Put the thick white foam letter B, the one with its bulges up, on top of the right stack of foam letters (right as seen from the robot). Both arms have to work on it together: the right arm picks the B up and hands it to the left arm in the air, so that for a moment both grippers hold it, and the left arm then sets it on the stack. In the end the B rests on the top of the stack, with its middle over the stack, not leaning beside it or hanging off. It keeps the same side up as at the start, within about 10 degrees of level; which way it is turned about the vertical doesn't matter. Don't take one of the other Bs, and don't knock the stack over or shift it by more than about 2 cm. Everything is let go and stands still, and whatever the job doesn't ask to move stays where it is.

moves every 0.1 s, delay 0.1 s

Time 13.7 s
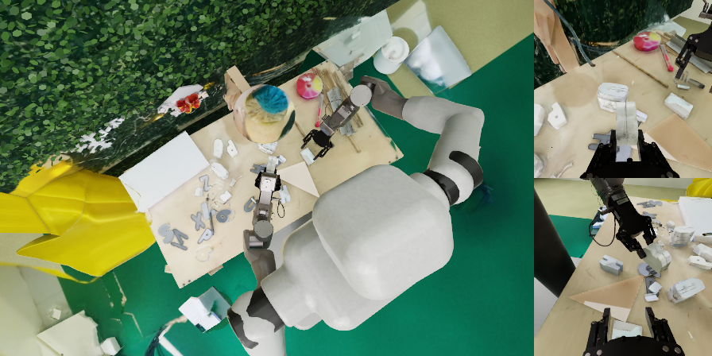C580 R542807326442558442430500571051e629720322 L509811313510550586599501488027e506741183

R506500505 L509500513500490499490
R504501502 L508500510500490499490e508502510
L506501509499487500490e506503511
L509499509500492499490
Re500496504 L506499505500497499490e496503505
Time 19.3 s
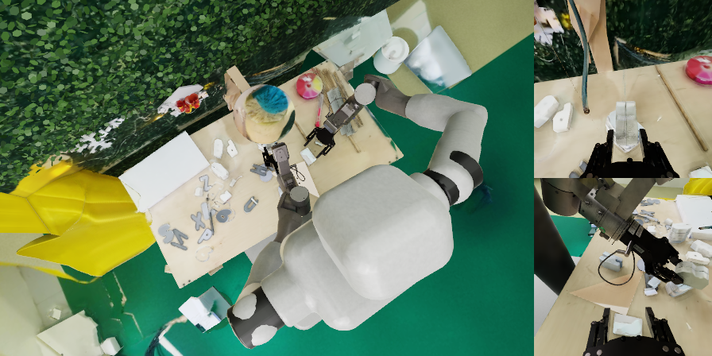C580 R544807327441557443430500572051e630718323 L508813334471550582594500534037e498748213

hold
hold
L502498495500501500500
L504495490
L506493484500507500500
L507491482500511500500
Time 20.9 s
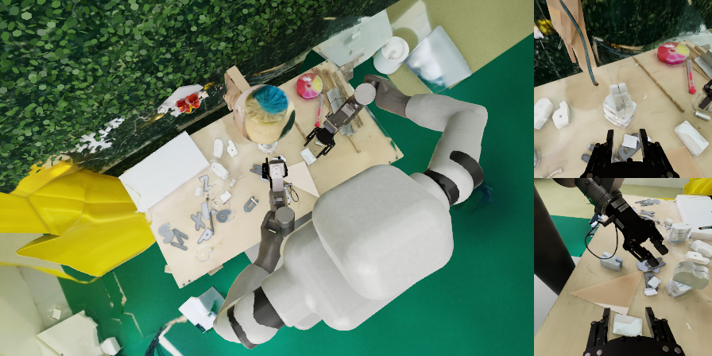C580 R544807327441557443430500572051e630718323 L509810320494551586600500507037e481744198

L499498495501505500500
L499499498
L500498501
L501498501
L501498501
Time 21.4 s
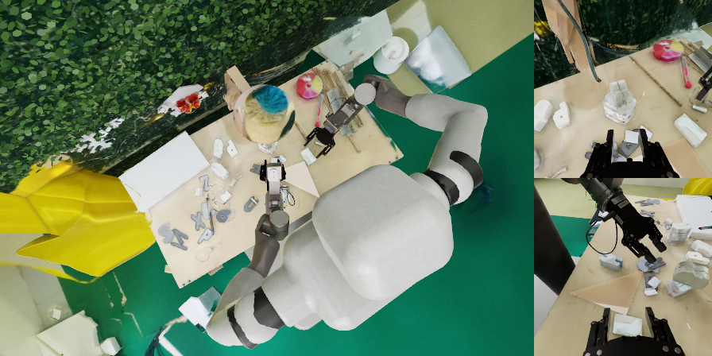C580 R544807327441557443430500572051e630718323 L509809319497550586600500503037e478743196

L501498501
hold
hold
hold
hold
hold
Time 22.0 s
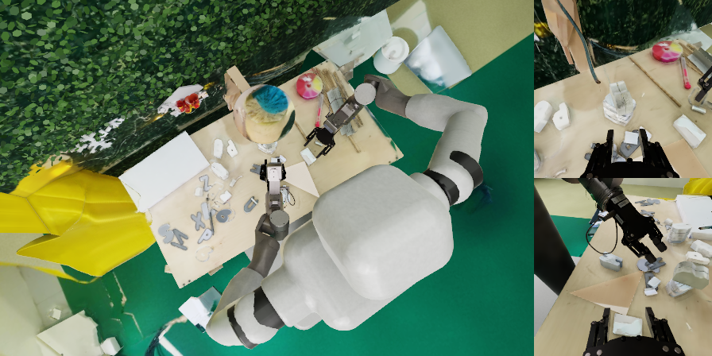C580 R544807327441557443430500572051e630718323 L509809319498550587600500503037e478743196

hold
hold
hold
hold
hold
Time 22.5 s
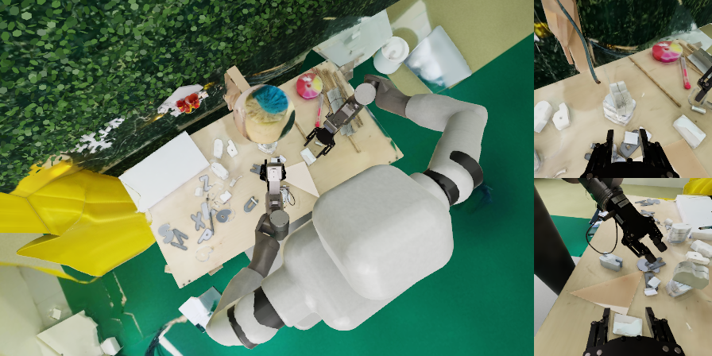C580 R544807327441557443430500572051e630718323 L509809319498550587600500503037e478743196

hold
hold
hold
hold
hold
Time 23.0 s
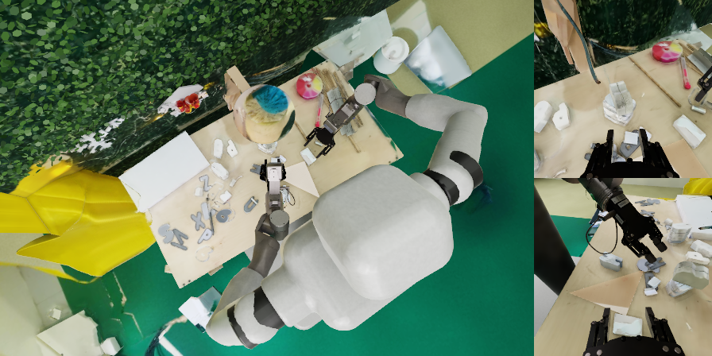C580 R544807327441557443430500572051e630718323 L509809319498550587600500503037e478743196

done
